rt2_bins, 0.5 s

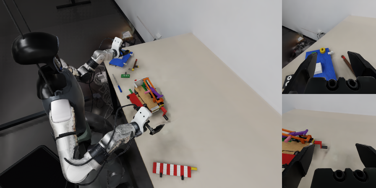R 332 -216 162, 93 21 -29, 23 -97 1, 81. L 399 357 119, 77 53 -35, 55 -83 -6, 60. Camera 117 -545 792, 26 58 -77, 92 -40 0

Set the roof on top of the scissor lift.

0 128 128 128 128 128 128 0 108 142 101 111 142 149 69
